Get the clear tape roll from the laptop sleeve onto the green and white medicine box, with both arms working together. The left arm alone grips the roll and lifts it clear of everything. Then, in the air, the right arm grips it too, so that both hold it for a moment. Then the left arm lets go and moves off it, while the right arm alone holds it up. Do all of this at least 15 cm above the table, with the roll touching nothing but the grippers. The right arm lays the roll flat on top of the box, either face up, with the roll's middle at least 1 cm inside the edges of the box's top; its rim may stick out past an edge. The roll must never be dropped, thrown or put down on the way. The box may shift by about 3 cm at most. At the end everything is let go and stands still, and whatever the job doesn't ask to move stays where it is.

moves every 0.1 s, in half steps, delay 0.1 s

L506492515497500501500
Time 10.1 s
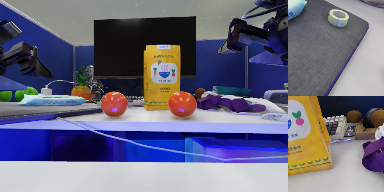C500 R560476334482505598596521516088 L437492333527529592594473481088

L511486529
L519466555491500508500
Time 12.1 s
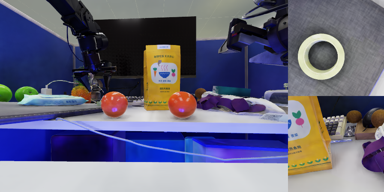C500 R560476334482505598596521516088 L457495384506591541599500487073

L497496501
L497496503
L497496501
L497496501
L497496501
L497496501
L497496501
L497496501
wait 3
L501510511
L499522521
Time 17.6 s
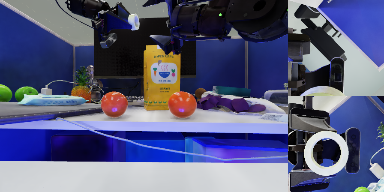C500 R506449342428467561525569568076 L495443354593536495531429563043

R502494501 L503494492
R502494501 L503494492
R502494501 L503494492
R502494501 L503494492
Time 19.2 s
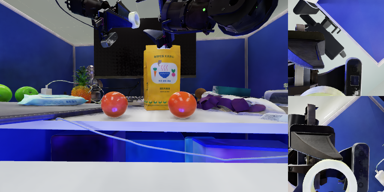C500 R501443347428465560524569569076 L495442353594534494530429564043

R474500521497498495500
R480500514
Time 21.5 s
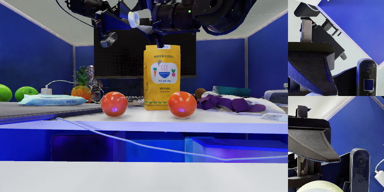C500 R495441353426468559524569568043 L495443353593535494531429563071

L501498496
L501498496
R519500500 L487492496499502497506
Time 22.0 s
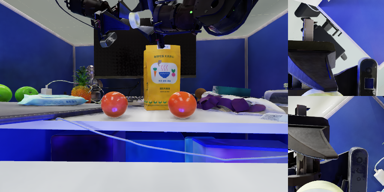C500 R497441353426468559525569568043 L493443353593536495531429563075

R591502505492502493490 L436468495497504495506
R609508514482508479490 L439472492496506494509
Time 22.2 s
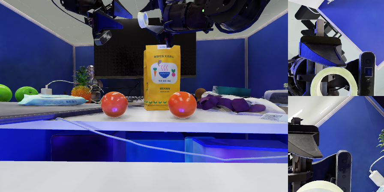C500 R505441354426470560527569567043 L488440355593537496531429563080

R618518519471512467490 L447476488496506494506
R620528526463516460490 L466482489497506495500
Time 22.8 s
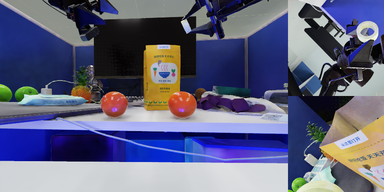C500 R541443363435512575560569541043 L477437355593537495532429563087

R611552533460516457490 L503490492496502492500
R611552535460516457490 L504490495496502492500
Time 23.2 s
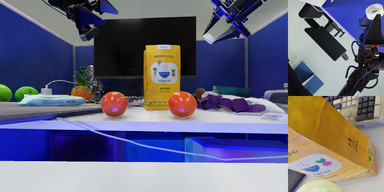C500 R560449370450543575579559519043 L477437355593537495532429563087

R609556539462516456490 L502488494496502492500
R607560540462516456490 L502488494496502492500
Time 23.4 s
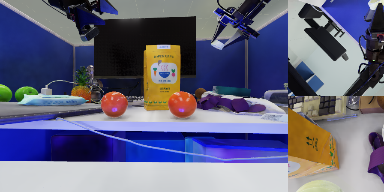C500 R571453375462558572587548508043 L477437355593537495532429563087

R604562543462518456490 L503488492496502492500
R592566541467516461490 L504490493498502493500
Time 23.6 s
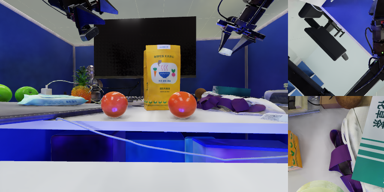C500 R584460382478573564595532496043 L477437354593537495532429563087

R583566541471514467490 L504490493498502493500
R563556532480508478490 L504488495498502493500
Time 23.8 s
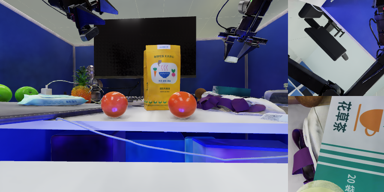C500 R592466387491581557597519488043 L477437355593537495532429563087

R544548525487506487490 L503488492496502492500
R525532515493502496490 L503488492496502492500
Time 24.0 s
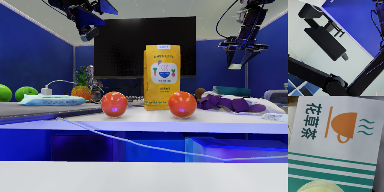C500 R598472390497585552598512485043 L477437355593537495532429563087

R513520511 L503488492496502492500
R506506506 L503488492496502492500
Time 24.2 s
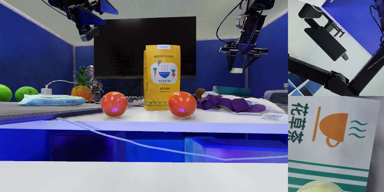C500 R600475392499586551598511484043 L477437355593537495532429563087

R503500503 L503488492496502492500
L504488493496502492500
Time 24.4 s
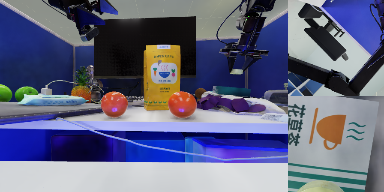C500 R600476392499586550598510484043 L477437355593537495532429563087

L502492494
L501494496
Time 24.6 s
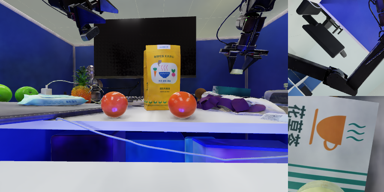C500 R600476392499586551598510484043 L477436354593535494531429563087

L501496496
L501496496
L501496496
L501496496
L501494498
L501494498
L501494496
L501494496
L501494498
L501494498
L501494496
L501494496
L501494498
L501494498
L501494496
L501494496
L501494498
L501494498
L501494496
L501494496
R499510508 L501494498
R496520518 L501496498
R495532528 L501494496
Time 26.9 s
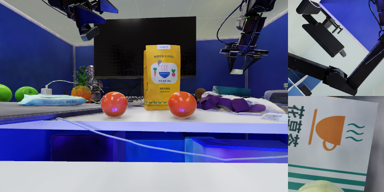C500 R601476392499586551598511484043 L477437354593535494531429564087

R494536532502500501490 L501494496
R494538532 L501494498
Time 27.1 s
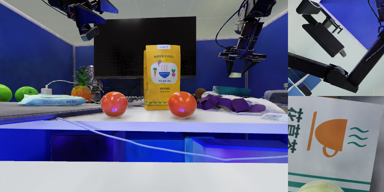C500 R600480395498587550598511484043 L477437354593535494531429564087

R494540530501502503490 L501494498
R494540523 L501494496
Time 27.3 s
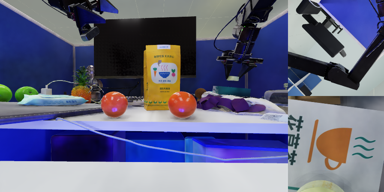C500 R600483398498586551598511484043 L477437354593535494531429564087

R494534517 L501494496
R496520511 L501494498
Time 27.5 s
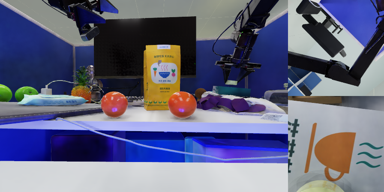C500 R599487400497587550598512484043 L477437354593535494531429564087

R496516507 L501494498
R497512503 L501496496
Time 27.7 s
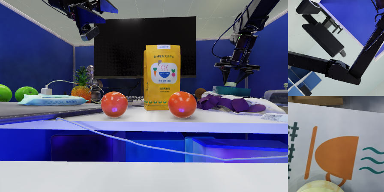C500 R599488400497586550598512484043 L477437354593535494531429564087

R497510503 L501496496
R499508504501500498523 L501494498
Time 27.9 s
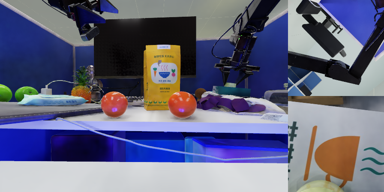C500 R599489400497586550598512484043 L477437354593535494531429564087

R499506504500500500523 L501494498
R499506502500500500518 L501494498
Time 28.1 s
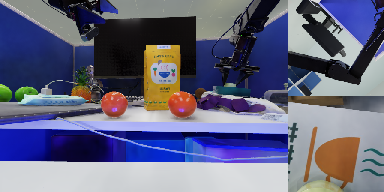C500 R599489401497586551598512484054 L477437354593535494531430564087

R497506501 L501494498
R497504501 L501494498
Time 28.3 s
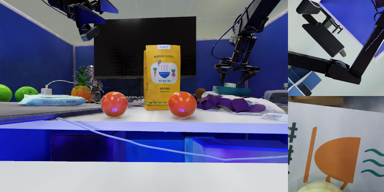C500 R599490401497586551598512484064 L477437354593535494531430564087

R497504501 L501494498
L501494498
R499490497500500500508 L501494498
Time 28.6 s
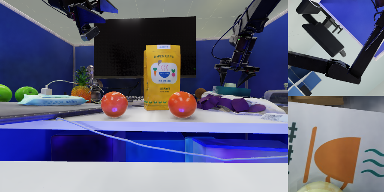C500 R599490401497586551598512484064 L477436354594535494531430564087

R502478494500500500508 L501496498
R503448480500500500512
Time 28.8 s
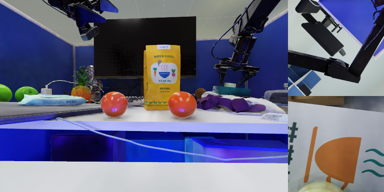C500 R599489401497586550598512484070 L477436354594534494530429564087

R505424468501500498508
R505416461503500499512
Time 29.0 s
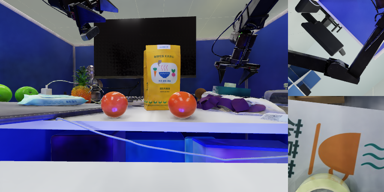C500 R599487400497587550598513484076 L477436354594534494530429564087

R505428461500500500508
R503454467
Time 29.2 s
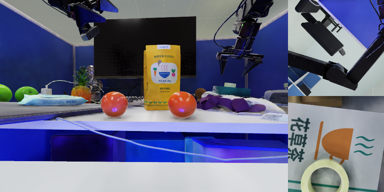C500 R599477396498586551598512484085 L477436354594534493530429564087

R500470475
R499482485
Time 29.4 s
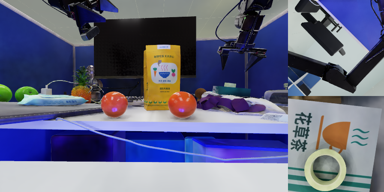C500 R600473393497586551598513483087 L477436354594534493530429564087

R501490492
R501492496
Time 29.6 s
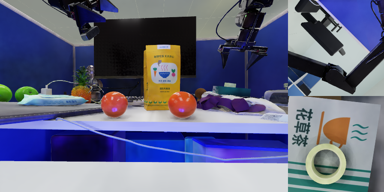C500 R599472392497586550598513483087 L477436354594534493530429564087

R501492496
R501494496
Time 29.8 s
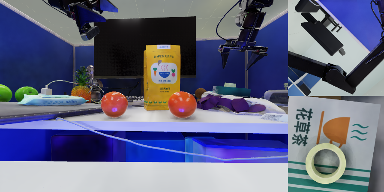C500 R599472392497587550598513483087 L477436354594534493530429564087

R501494498
R501494498
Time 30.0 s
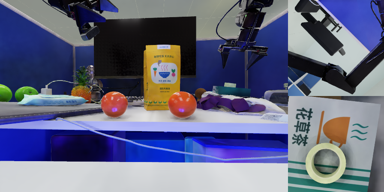C500 R599472392497587550598513483087 L477436354594534493530429564087

R501494498
R501492498
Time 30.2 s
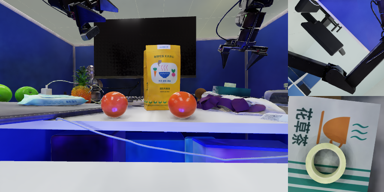C500 R599472392497587550598513483087 L477436354594534493530429564087

R501494498
R501494498
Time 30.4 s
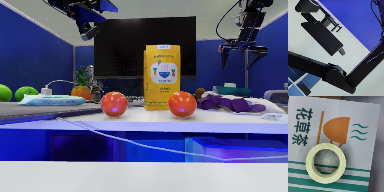C500 R599472392497587550598513483087 L477436354594534493530429564087

R501494496
R501494496
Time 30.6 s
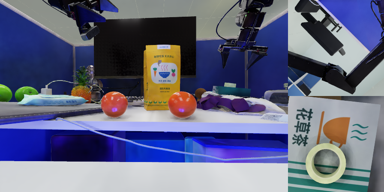C500 R599472392497587550598513483087 L477436354594534493530429564087

R501494498
R501494498
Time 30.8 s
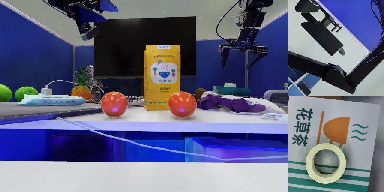C500 R599472392497587550598513483087 L477436354594534493530429564087

R501494496
R501494496
R501494498
R501494498
R501494496
R501496496
R501496496
R501494498
R501494498
R501494496
R501496496
R501496498
R501494498
R501494496
R501496496
R501496498
R501494498
R501494498
R501494498
R501494498
done
